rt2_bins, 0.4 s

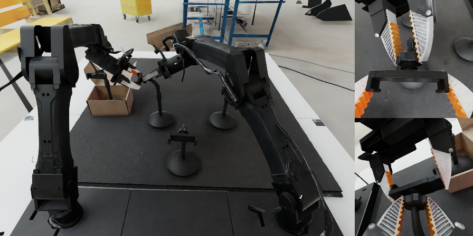R 434 126 207, -18 90 -40, 87 -5 -48, 27. L 433 158 197, -1 -82 -58, -100 1 0, 73. Camera -207 -4 561, 76 2 -65, 2 -100 0

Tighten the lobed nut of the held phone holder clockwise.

0 129 128 129 129 128 127 214 128 128 128 128 128 128 92
